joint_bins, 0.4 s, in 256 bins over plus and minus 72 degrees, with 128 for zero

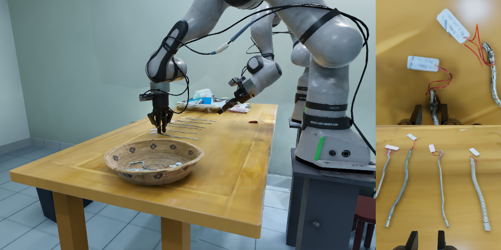R joints -41 32 72 -156 -129 119 141, 422 -82 81, 77 -3 -64, -5 -100 0, 25. L joints -1 41 -11 -102 13 140 5, 638 184 22, -1 1 -100, -43 -90 -1, 25. Camera 126 1136 315, 36 -90 -24, -93 -37 0

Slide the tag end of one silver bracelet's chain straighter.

128 128 128 128 128 128 128 71 128 129 128 128 128 129 128 69
